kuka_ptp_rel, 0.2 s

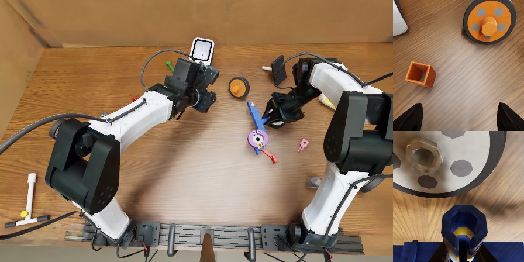R joints -4 124 91 -69 -29 68, 368 -196 64, -14 49 -86, -96 -27 0, 20. L joints -26 108 73 -15 7 6, 431 14 122, 51 -40 -76, -58 -81 3, 58. Camera 42 6 748, 38 5 -92, 2 -100 -5

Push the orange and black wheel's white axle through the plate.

R: PTP_REL {A1 0.01, A2 0.47, A3 0.07, A4 -0.08, A5 0.03, A6 -0.06}
R: GRIP(0.0)
L: PTP_REL {A1 -0.81, A2 4.22, A3 3.79, A4 1.07, A5 1.08, A6 1.45}
L: GRIP(58.2)
